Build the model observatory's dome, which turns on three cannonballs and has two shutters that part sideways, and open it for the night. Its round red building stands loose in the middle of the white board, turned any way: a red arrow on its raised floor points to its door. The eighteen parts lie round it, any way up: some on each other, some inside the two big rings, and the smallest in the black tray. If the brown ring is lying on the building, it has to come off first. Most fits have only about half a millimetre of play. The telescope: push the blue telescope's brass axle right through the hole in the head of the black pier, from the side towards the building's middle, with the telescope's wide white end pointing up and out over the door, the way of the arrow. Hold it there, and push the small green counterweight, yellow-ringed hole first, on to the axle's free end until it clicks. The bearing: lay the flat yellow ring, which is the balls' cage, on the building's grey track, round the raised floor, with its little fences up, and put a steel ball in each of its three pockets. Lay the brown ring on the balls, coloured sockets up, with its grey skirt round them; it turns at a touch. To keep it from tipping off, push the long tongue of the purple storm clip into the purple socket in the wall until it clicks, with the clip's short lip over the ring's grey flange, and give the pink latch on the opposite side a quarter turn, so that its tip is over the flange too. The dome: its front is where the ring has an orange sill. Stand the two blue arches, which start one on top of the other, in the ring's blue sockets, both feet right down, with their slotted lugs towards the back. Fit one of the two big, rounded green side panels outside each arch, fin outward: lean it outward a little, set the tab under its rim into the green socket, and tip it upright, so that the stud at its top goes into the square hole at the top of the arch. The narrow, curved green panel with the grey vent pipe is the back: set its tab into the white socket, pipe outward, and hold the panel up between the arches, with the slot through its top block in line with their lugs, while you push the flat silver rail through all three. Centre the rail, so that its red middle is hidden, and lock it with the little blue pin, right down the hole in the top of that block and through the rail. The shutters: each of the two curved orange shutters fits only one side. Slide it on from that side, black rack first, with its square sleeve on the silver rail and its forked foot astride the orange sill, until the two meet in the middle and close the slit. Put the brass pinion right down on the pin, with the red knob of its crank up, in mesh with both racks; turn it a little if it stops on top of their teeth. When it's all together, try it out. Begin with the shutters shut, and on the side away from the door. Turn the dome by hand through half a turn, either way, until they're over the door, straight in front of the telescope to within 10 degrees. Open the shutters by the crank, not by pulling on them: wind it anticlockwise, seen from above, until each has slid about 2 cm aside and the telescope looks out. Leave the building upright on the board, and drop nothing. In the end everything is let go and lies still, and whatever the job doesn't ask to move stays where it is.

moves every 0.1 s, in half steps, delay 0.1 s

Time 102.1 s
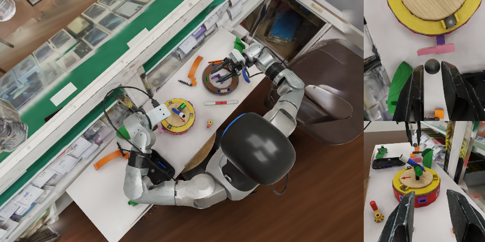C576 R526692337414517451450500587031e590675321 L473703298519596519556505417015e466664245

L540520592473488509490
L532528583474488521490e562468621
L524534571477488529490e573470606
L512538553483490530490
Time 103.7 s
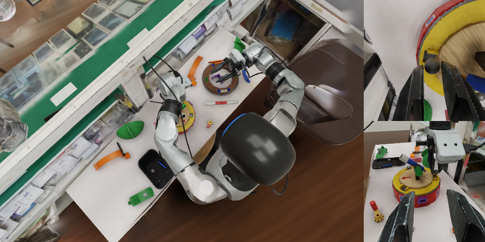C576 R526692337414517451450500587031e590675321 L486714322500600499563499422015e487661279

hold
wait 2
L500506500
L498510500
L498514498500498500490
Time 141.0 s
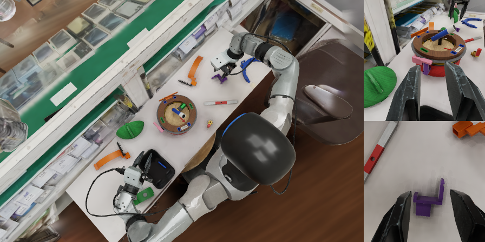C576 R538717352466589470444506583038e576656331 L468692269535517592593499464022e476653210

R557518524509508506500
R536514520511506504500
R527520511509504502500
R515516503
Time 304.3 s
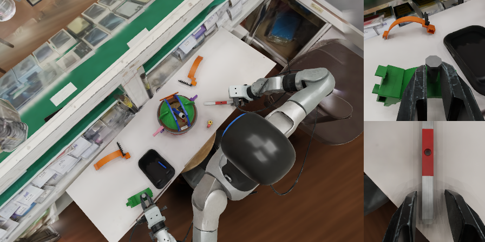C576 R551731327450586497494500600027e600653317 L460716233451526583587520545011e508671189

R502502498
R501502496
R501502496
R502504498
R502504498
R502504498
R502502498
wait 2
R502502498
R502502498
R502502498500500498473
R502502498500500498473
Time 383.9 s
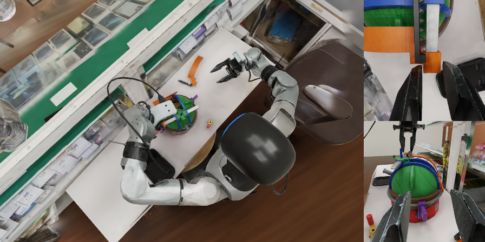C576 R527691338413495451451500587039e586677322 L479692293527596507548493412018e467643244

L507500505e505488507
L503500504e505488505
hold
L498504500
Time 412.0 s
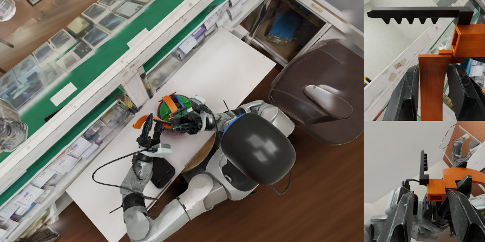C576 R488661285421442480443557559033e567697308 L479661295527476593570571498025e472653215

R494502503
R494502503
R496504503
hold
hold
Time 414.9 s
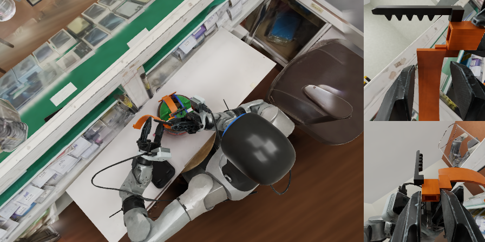C576 R487661286421443480443558558018e567697308 L478662292527475593571571498033e473653214

L495504487
L493506485
L493506485
L493506487
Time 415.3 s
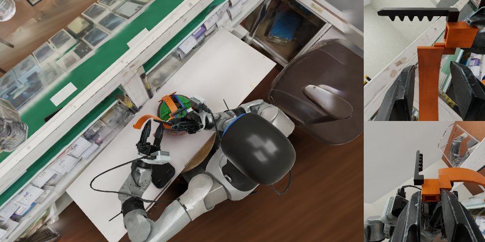C576 R487661286421443480443558558018e567697308 L478662289528475593571570498033e473652213

L493506487
L494504491
L495502495
L495502497
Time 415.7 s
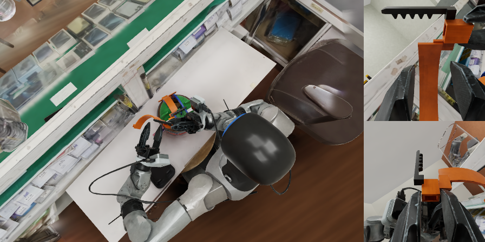C576 R487661286421443480443558558018e567697308 L477663288528475593571571498033e474652213

L498502498
L498502498
L496504499
L496504499
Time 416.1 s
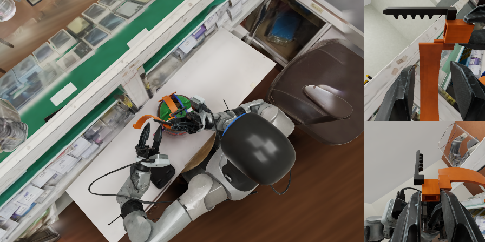C576 R487661286421443480443558558018e567697308 L477663288528475593571571498033e474652213

hold
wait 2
R509482515504504509490 L490504488493500493500
R516464530505510517490 L479508474486502489500
R533434555508520529490 L465506478474504472500
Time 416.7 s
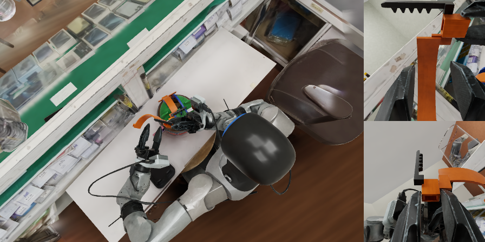C576 R488661287421441481443557560018e567697309 L476664286528478594572570495033e474651212

R550410568510526539490 L460506491464506462500
R563400573510528543490 L456510492460506453500
R569398572511526545490 L457520488461506446500
R576400567513526544490 L463542466467508443500
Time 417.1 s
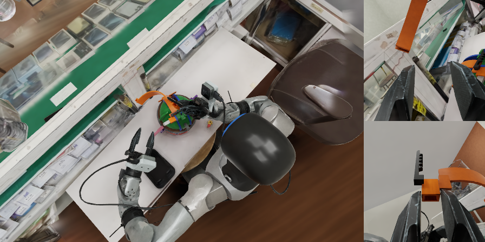C576 R496647298433427487443541571018e570695312 L470667283528494596584550478033e476650210

R580402566510526543490e511488514 L466556450471510443500
R585404559512526542490e510488512 L473570432480510451500
R588406556512526542490 L477576425487506456500
R591410550514526540490 L491574431496504468500
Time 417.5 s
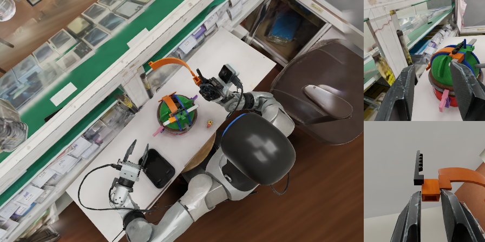C576 R509631309451413490447520582018e572692315 L466678274534500594593515466033e476652210

R597410547514526540490 L497566440500502478500
R601412540515526538490 L504538477508504490500
R602412535517526537490 L503504516517504503500
R607414526519528537490 L510496531511504504500
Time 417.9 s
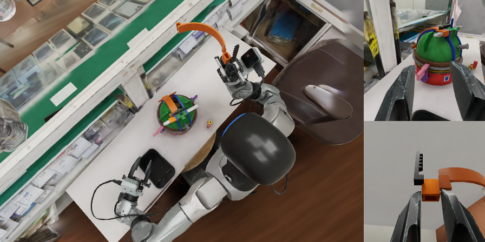C576 R526616316470405487459500591018e575686320 L466691265534496594594497466033e476661208

R608416522521530535490e518464521 L515504526
R608422512526536530490e533462514 L511500516e507510493
R609426506531542523490 L509502506e508510490
R573464498534546498490 L503496506
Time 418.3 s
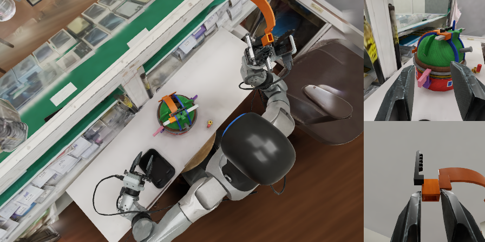C576 R544602318486404475479478595018e581680322 L468692268534495594594498466033e476664209

R542500496533546479490 L500490508503504506500
R495550497527534458490 L503496504
R469576498520524447490
R449598502515514442490
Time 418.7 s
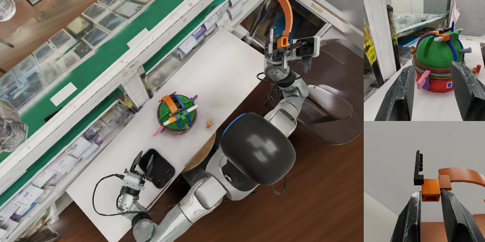C576 R549605317463415463496462592018e594675317 L468691269535495593593499465033e477664208

R444604505511512441490e531508461
R444610507507506442490e523508469
R443614509505506440490 Le507508493
R445618511503502442490 Le509508492
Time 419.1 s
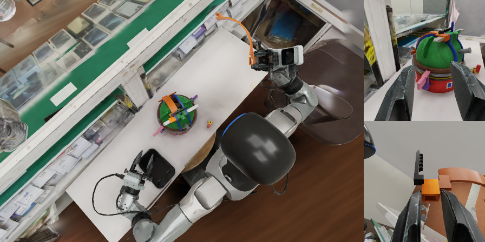C576 R539625317434436461486459590018e601677309 L468691269536495593593499464033e477665208

R447622512499502441490
R453624509497500442490 L498496502
R457626508497498442490
R461626508497496443490 L502504498
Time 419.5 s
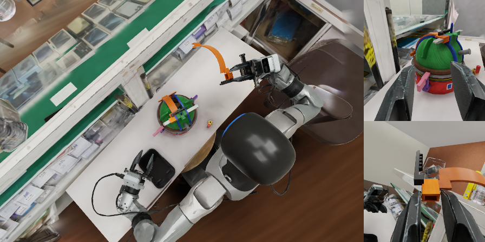C576 R530647317416464460472466590018e603675307 L468691269536494593593500463033e477665207

R463628507497496442490 L500504498
R466630504495496442490
R470630502495496442490
R476620503494496446490
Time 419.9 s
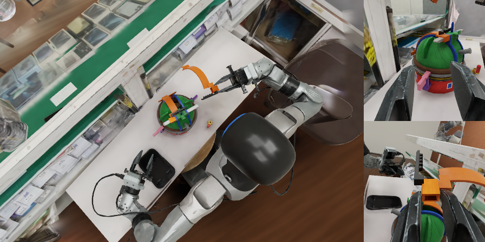C576 R523669316410494456458479588018e602674309 L468691269536494593593500464033e477665207

R480608502495496450490e479510518
R484590501494498460490e481514516
R486576501496498466490 Le507508493
R488556500497498474490 Le509508492
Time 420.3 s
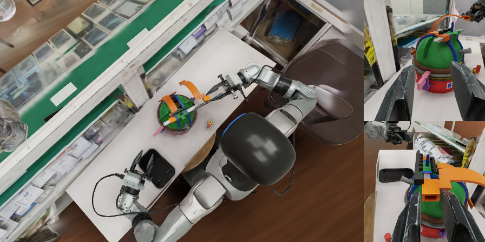C576 R519687315414517452450493586018e599675312 L468691269536494593593499464033e478666207

R486538501497502482490
R490520502496504491490 L498494502
R495506505
R498498509
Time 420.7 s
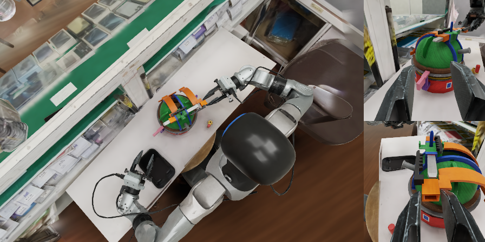C576 R518694314417525450448500586018e597676314 L468691269536494593593500464033e478666206

R498494509
R498494509
R498494509
R498494509
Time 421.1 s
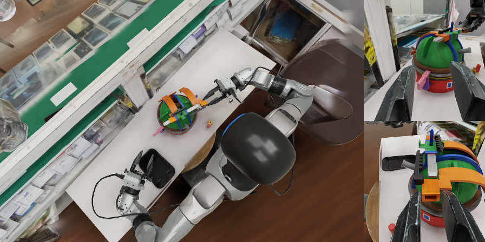C576 R518694314417525450449501586018e597676314 L468691269536495593593500464033e479666206

R499494506
R499496504
hold
hold
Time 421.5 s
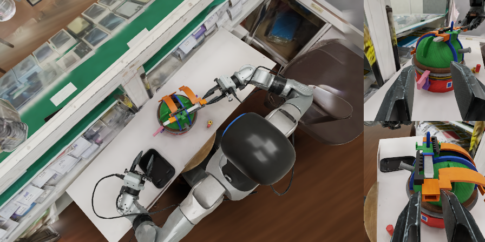C576 R517694315416525451450500586018e597676314 L468691269536495593593500464033e479666206

hold
R498500498502500498490
R495498497503500495490
R497498494
R499498494
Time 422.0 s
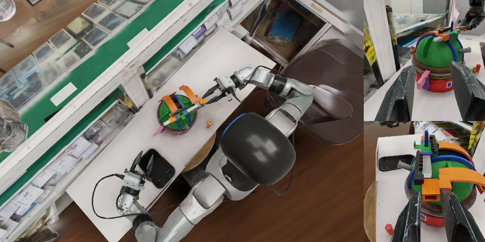C576 R517694315416527452450500587018e597675315 L468691269536495593593500464033e479666206

R499500496
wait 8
R500500500
hold
R498500498
hold
R498500498
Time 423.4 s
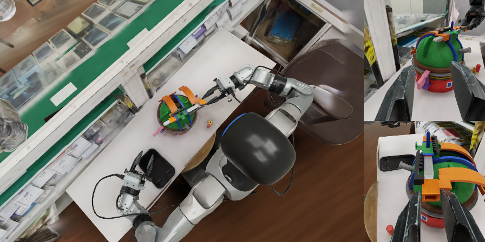C576 R517693314417527452450500586018e597675315 L468691269536495593593500464033e479666206

R498500498
R495500497
R495500497
R495500497
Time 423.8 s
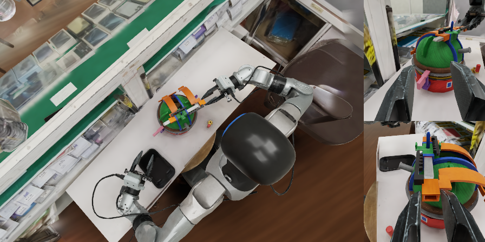C576 R516693314417527452450500586018e596675315 L468691269536495593593500464033e479666206

R495500497
R495500497
R493500495
R491500494
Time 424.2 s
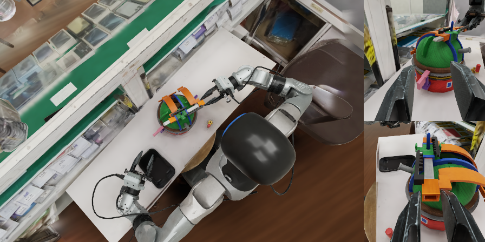C576 R515693313417527452450500586018e596676315 L468691269536495593593500464033e479666206

R493500495
R493500495
R491502496
R493500495
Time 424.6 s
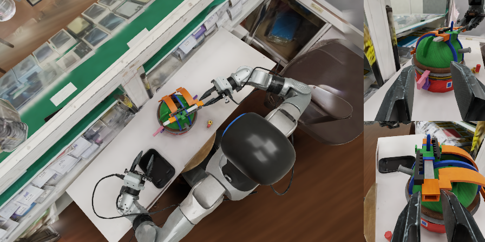C576 R514693313417527452450500586018e595676316 L468691269536495593593500464033e479666206

R493502495
R493500495
R495500497
hold
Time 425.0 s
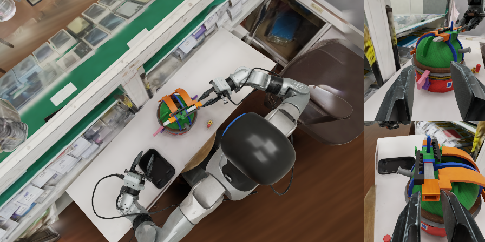C576 R513693312417527452450500586018e594676316 L468691269536495593593500464033e479666206

hold
hold
R500500500500498498490
hold
R493500497
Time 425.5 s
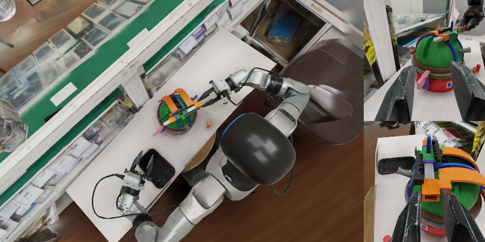C576 R513693312417528452450500586018e594677316 L468691269536495593593500464033e479666206

R487500494
R482500489
R481502487
R488504492
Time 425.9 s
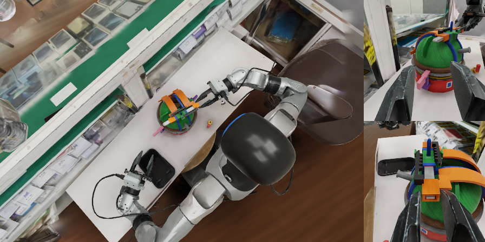C576 R510693311417528451449501586018e593677317 L468691269536495593593500464033e479666206

R490502492
R491502494
R490502492
R493502493
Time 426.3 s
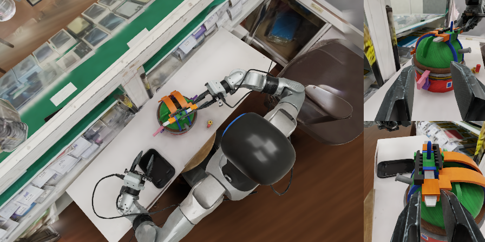C576 R508693309417528451449501586018e591678318 L468691269536495593593500464033e479666206

R491502494
R491500494
R491500496
R493502497
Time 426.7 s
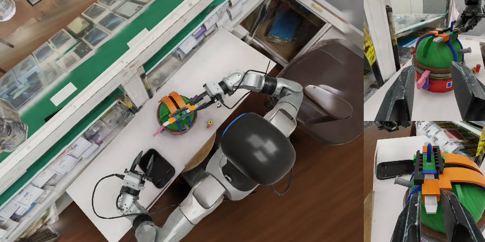C576 R507693308417528451449501586018e590679318 L468691269536495593593500464033e479666206

R496502499
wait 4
R500500500
R500498498
R497498496
R493500495
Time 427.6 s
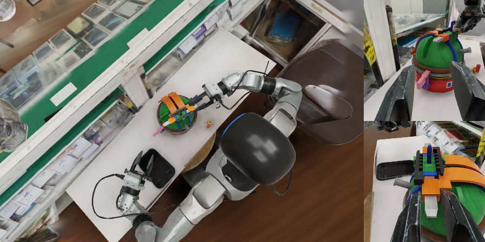C576 R506693308417528451449501586018e589679318 L468691269536495593593500464033e479666206

R491500494
R493500493
R495500495
R497500494
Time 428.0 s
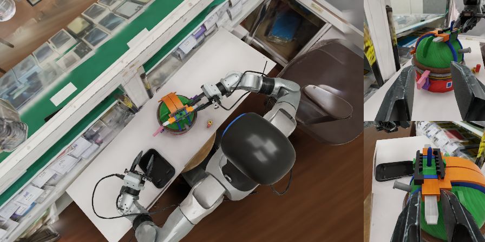C576 R505693307417528451449501586018e588679319 L468691269536495593593500464033e479666206

R499498496
hold
hold
hold
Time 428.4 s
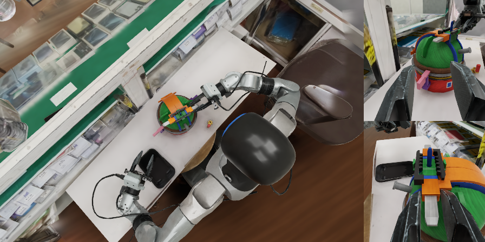C576 R505693307417528451449501586018e588680319 L468691269536495593593500464033e479666206

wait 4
R500500500500500500514
R500500500500500500509
R500500500500500500506
hold
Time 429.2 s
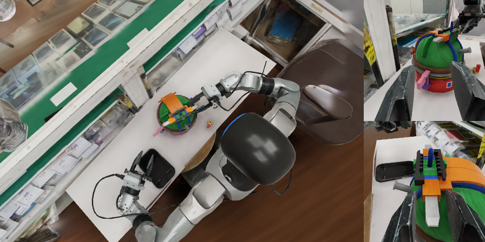C576 R505693307417528451449501586027e588679319 L468691269536495593593500464033e479666206

R507498507
R516496511
R521494512
R519492513
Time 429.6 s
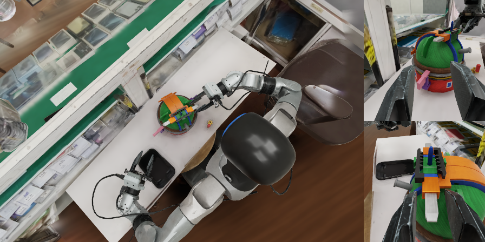C576 R506693308418529451449500586027e590679319 L468691269536495593593500464033e479666206

R514492511
R512494510
R510494508
R510496508
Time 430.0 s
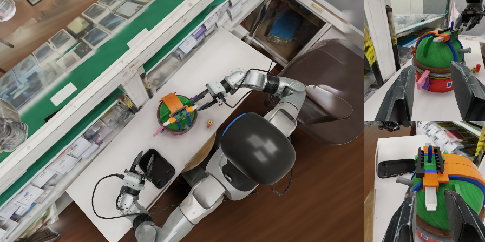C576 R509692309418529451449500586027e592677318 L468691269536495593593500464033e479666206

R510496508
R510496508
R507498507
R503500506
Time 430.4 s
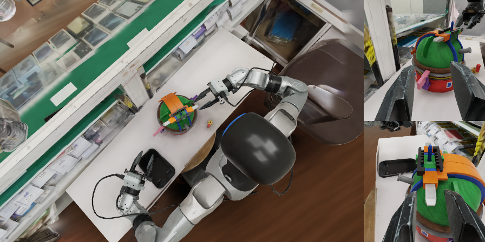C576 R510691310418529451449500586027e593676318 L468691269536495593593500464033e479666206

R501500504
R501500504
hold
hold
R518506511502502498500
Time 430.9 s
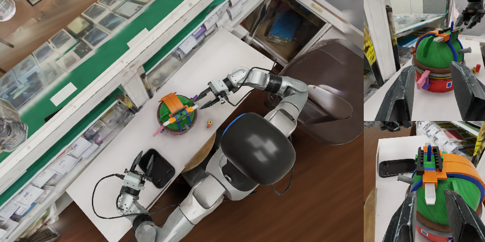C576 R511691310418528451449500586027e593676317 L468691269536495593593500464033e479666206

R536512520505500495500
R552542518515498485500
R556568516526498477500
R560590503530496468500
